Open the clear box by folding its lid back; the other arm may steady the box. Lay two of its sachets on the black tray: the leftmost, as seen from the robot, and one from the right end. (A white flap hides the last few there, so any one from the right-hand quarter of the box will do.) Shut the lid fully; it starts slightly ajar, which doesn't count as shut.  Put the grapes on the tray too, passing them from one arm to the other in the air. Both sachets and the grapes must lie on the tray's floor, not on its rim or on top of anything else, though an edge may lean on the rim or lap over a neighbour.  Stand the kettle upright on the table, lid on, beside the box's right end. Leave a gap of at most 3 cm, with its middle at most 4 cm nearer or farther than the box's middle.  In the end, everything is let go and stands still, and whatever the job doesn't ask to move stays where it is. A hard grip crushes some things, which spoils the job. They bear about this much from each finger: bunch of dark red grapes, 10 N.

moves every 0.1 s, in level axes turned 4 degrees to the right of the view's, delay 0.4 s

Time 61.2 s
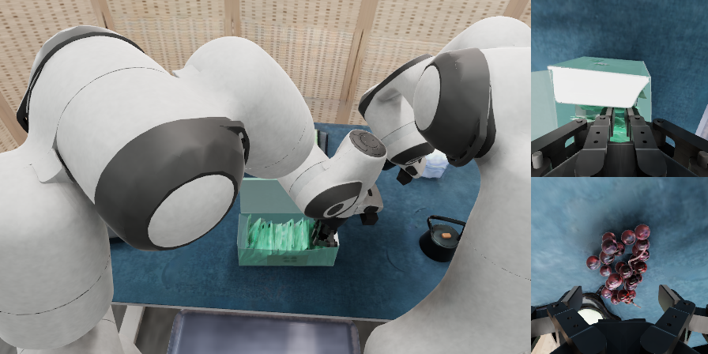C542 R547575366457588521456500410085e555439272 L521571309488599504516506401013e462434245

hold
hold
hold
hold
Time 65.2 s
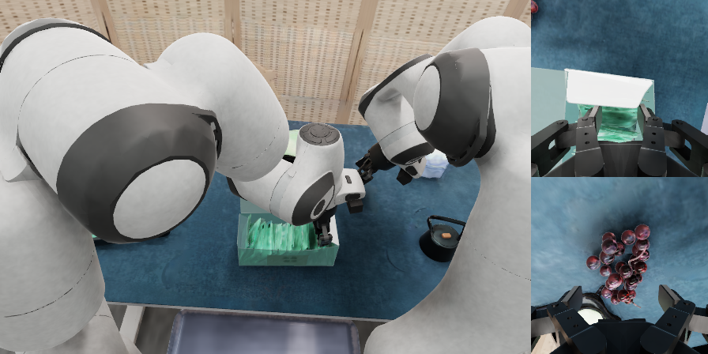C542 R547575366457588521456500410085e555439272 L523570310515599504519501402040e456431244

L500500500
L500501500
L499501500500501502500
L498500500500501504500
L497499500500501506500
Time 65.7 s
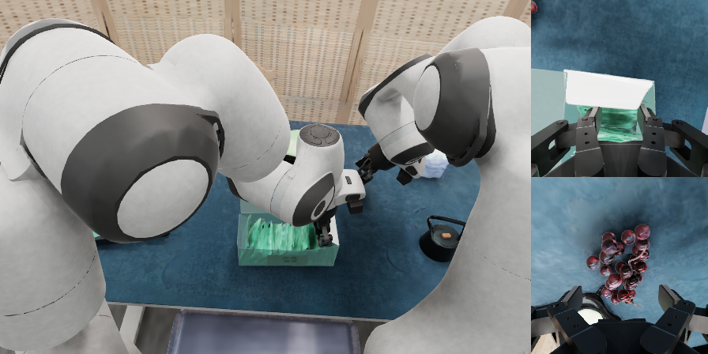C542 R547575366457588521456500410085e555439272 L523570310515599504519501402040e457432245

L497499500500501507500
L498499500500500505500
hold
hold
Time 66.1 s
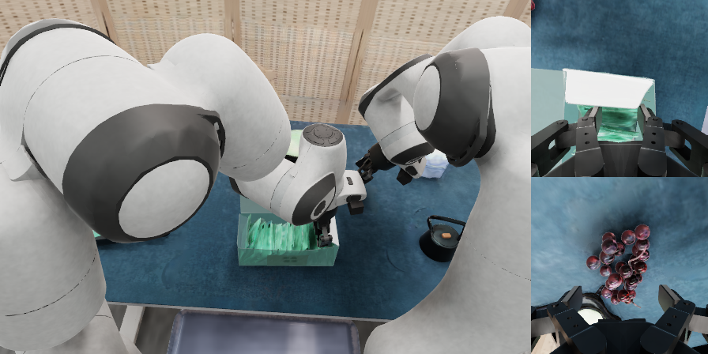C542 R547575366457588521456500410085e555439272 L522570310511599503518501402040e457432245

L498501500
hold
hold
hold
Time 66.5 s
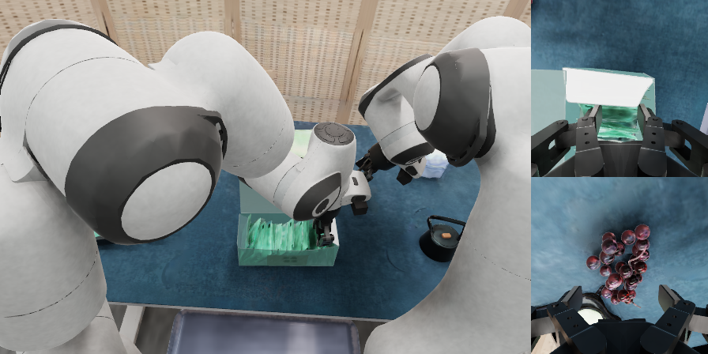C542 R547575366457588521456500410085e555439272 L522569310507600503518502402040e457432244

hold
L500498503499499496500
L500495505499498492500
L499496506500499490518
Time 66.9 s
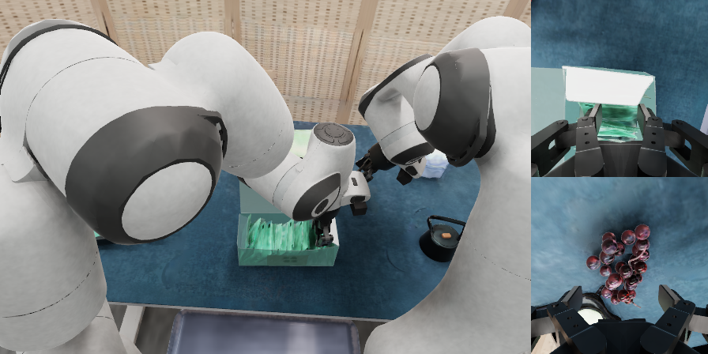C542 R547575366457588521456500410085e555439272 L522570310506600503518502402040e457432244

L498498503500500492518
L502500500500500495514
L504499499500500498505
L505500498
L504501499
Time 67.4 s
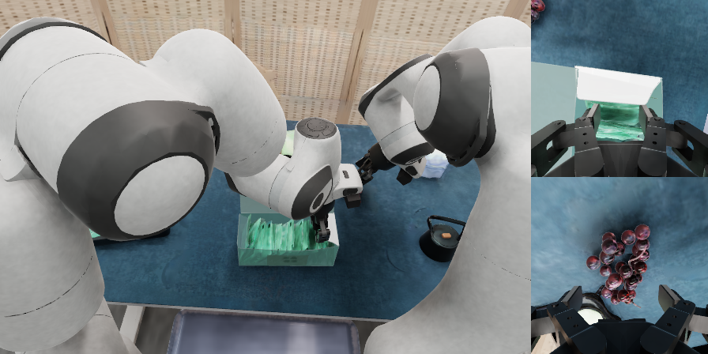C542 R547575366457588521456500410085e555439272 L521569313517598503520500402053e456431245

L502501500
hold
hold
hold
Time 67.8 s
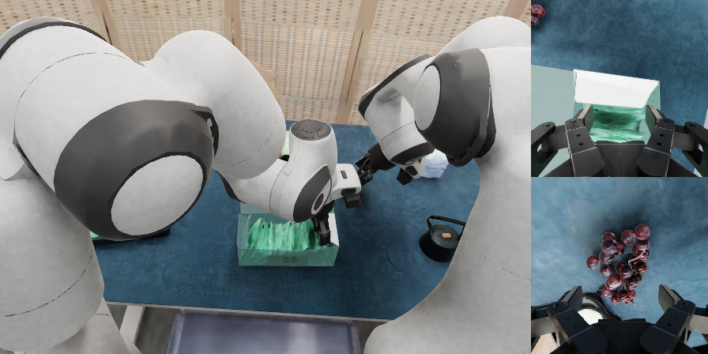C542 R547575366457588521456500410085e555439272 L523568312519598503520500402058e456431245

L501502501
L501504501500498499500
L502506501
L502506500
L501503500
hold
